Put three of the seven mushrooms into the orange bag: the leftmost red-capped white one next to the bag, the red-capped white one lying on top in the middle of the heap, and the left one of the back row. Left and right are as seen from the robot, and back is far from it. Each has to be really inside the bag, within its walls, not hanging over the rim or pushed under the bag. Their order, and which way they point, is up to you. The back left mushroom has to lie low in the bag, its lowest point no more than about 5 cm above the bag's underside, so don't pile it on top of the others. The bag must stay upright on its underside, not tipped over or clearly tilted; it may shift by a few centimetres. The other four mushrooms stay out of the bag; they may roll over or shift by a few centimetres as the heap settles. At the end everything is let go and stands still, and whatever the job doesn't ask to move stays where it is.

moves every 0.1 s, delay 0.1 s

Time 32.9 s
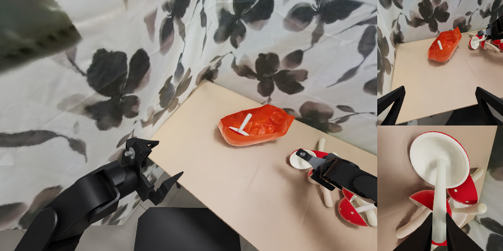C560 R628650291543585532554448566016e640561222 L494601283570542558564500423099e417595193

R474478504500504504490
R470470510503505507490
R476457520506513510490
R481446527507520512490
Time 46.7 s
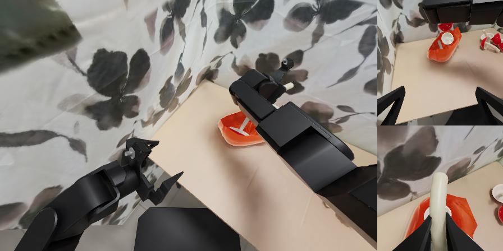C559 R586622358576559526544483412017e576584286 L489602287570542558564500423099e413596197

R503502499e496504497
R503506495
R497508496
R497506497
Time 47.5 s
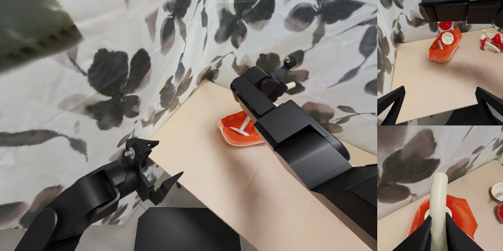C559 R588621358577560524541483410017e574585285 L489602287570542557563500423099e413596197

hold
R501516498505500505490
R501531496511500509490
R496530489508502512490
R495530490505502510490
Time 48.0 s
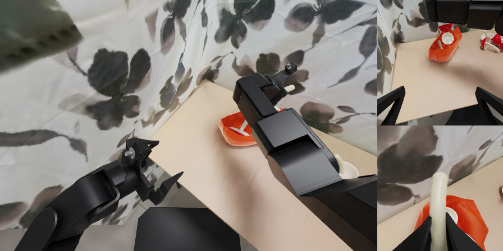C559 R589628358573562529542492410017e570591280 L489602287570542557563500423099e413596197

R502525500508500505490e477517480
R500519497505502506490e480513485
R497529491500503505490
R501530495
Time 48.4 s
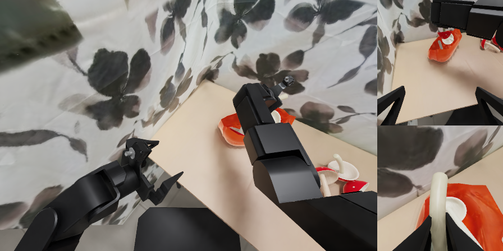C559 R588636358569564535543503410017e563597273 L489602287570542557563500423099e413596197

R501528494498502502490
R501522496
R500519499
R500519498
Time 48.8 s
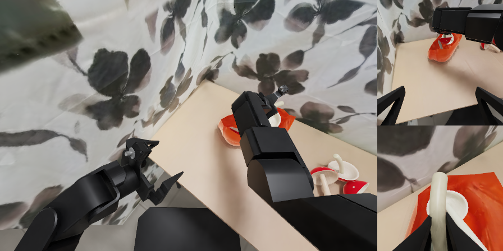C559 R589646356569564534542503409017e560598272 L489602287570542557563500423099e413596197

R499514500
R499505503
R500502505
R500502505e505495507
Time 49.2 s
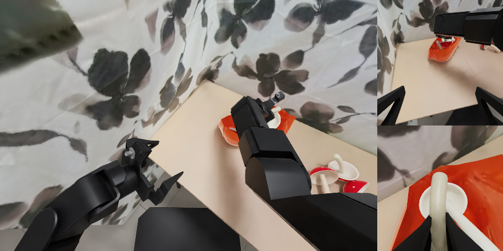C559 R589652355569565532542501409017e559598272 L489602287570542557563500423099e413596197

R500504504e505495507
R505501505
R505501505
R506499504500500499521
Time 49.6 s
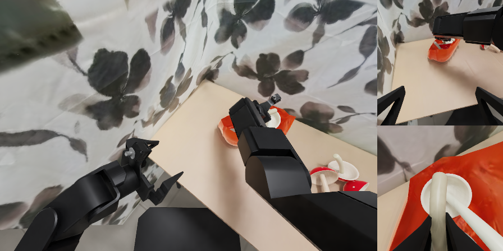C559 R586656355568566533542502409017e559597273 L489602287570542557563500423099e413596197

R506498503500501500521
R506496504501501500517
R505496504
R506495504
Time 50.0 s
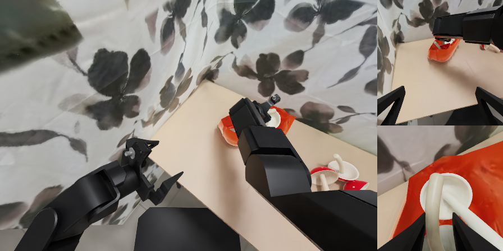C559 R587656355568566533542501409035e559597274 L489602287570542557563500423099e413596197

R506495504
R504496504
R502498502
hold
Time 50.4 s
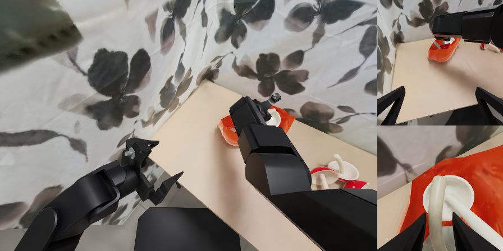C559 R587655356568566533542502409036e559596275 L489602287570542557563500423099e413596197

R502501499
R502500499
R502501499
R502500499
R502501499
R502500499
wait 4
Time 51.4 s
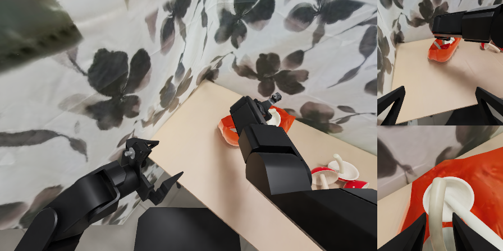C559 R587655356568566533542502409036e559596275 L489602287570542557563500423099e413596197

hold
R500487500
R499475501
R501449507503498497500
R499440504503498498500
R503439499504497497500
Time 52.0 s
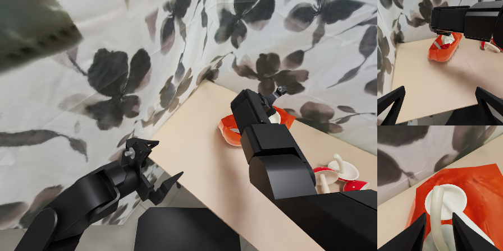C559 R587644356567568530541500409036e563596274 L489602287570542557563500423099e413596197

R504443495504497498500
R510454483503497498500
R514461476503497497500e543498483
R513473476502497497500e529504478
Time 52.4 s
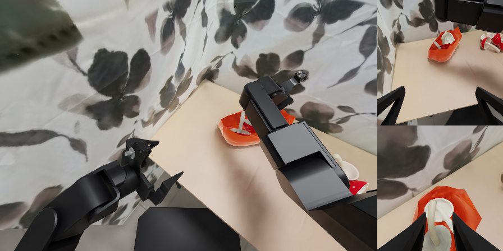C559 R592623351568566531541501409036e578594273 L489602287570542557563500423099e413596197

R504490477
R502494487
R500497496e502503493
R496501499e496504496
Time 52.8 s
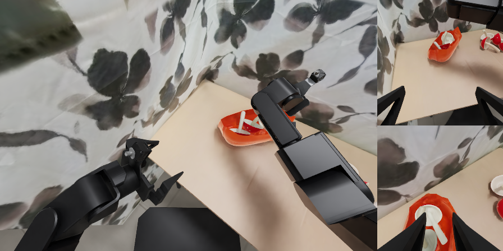C559 R596617344569565532542501409036e586594267 L489602287570542557563500423099e413596197

R495503498
R495503498
R494503498
R496502498
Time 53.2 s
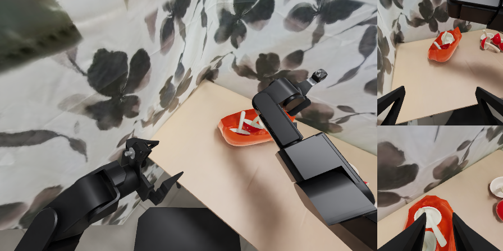C559 R596617344569564533542501409036e586594267 L489602287570542557563500423099e413596197

R496502499
R497501500
R497501501
R497500500
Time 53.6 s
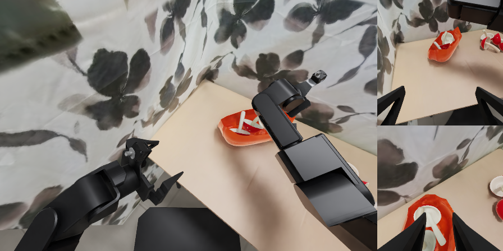C559 R596617344569565533542501409036e586595266 L489602287570542557563500423099e413596197

hold
hold
hold
hold
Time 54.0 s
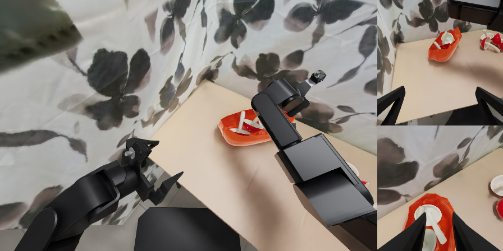C559 R595617344569565533542502409036e586595266 L489602287570542557563500423099e413596197

hold
hold
hold
hold
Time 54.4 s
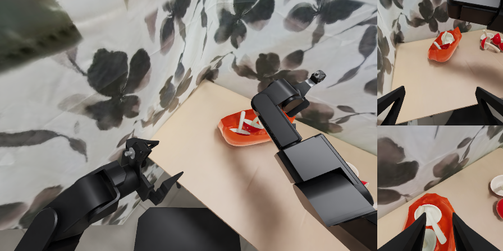C559 R595618343569565533542502409036e586595266 L489602287570542557563500423099e413596197

hold
hold
hold
hold
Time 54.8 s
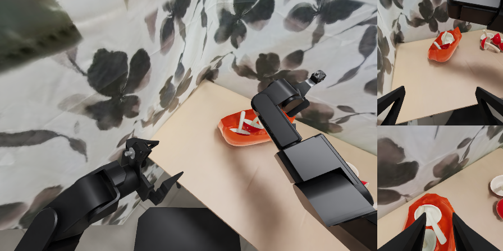C559 R595617343569565533542502409036e586595266 L489602287570542557563500423099e413596197

hold
hold
hold
hold
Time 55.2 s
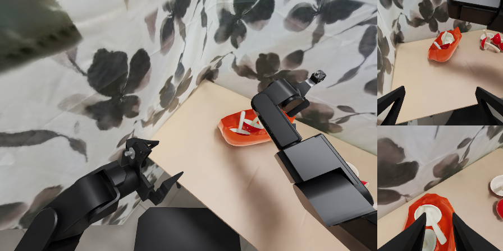C559 R595617343569565533542502409036e586595266 L489602287570542557563500423099e413596197

done
